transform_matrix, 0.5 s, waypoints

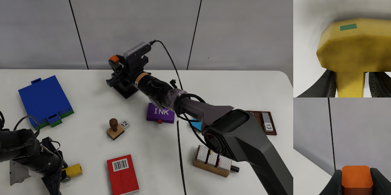R 583 115 111, 75 66 -10, 66 -75 1, 26. L 228 251 21, 7 -16 -98, 94 35 1, 31. Camera -2 20 688, 59 -1 -80, -2 -100 0
right matrix: 0.070 0.662 0.746 0.583 0.071 -0.749 0.659 0.115 0.995 0.007 -0.099 0.111; gripper: 0.026
left matrix: -0.340 0.938 0.072 0.228 0.923 0.348 -0.164 0.251 -0.179 0.011 -0.984 0.021; gripper: 0.031

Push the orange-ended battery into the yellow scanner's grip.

right matrix: 0.071 0.664 0.745 0.582 0.071 -0.748 0.660 0.114 0.995 0.006 -0.101 0.111; gripper: 0.000
left matrix: -0.334 0.940 0.065 0.226 0.926 0.340 -0.162 0.250 -0.174 0.006 -0.985 0.018; gripper: 0.043
